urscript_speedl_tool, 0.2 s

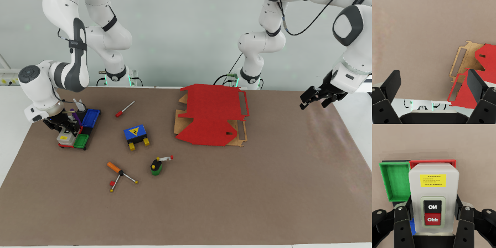R -491 839 559, 0 100 -1, -99 0 11, 57. L 481 579 526, -8 99 8, -98 -6 -18, 88. Camera 891, 3 80 60, 100 -4 0

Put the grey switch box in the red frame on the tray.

speedl(in_tool([0.000, -0.001, -0.006, 0.00, 0.00, 0.01]), a=5) # right
rq_move(205) # right
speedl(in_tool([0.000, 0.000, 0.000, 0.00, 0.00, 0.00]), a=5) # left
rq_move(1) # left
